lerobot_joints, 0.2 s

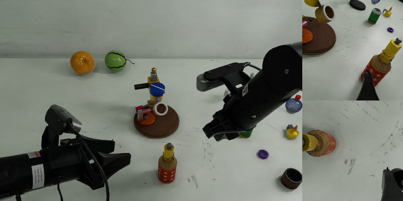R joints 25 97 -72 4 50 -6, 352 -122 139, 29 19 -94, 50 -87 -2, 17. L joints -10 90 -29 64 -50 -50, 305 85 134, 49 -80 -36, -75 -59 30, 52. Camera 18 28 527, 74 -2 -67, -1 -100 1
{"right_j1.pos": 24.9, "right_j2.pos": 97.5, "right_j3.pos": -72.2, "right_j4.pos": 3.5, "right_j5.pos": 49.7, "right_j6.pos": -6.5, "right_grip.pos": 17, "left_j1.pos": -10.2, "left_j2.pos": 89.8, "left_j3.pos": -29.1, "left_j4.pos": 64.2, "left_j5.pos": -50.3, "left_j6.pos": -50.0, "left_grip.pos": 52}

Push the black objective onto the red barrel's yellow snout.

{"right_j1.pos": 30.2, "right_j2.pos": 99.8, "right_j3.pos": -78.0, "right_j4.pos": 2.3, "right_j5.pos": 53.3, "right_j6.pos": -6.0, "right_grip.pos": 0, "left_j1.pos": -10.2, "left_j2.pos": 89.8, "left_j3.pos": -29.2, "left_j4.pos": 64.2, "left_j5.pos": -50.3, "left_j6.pos": -50.0, "left_grip.pos": 52}
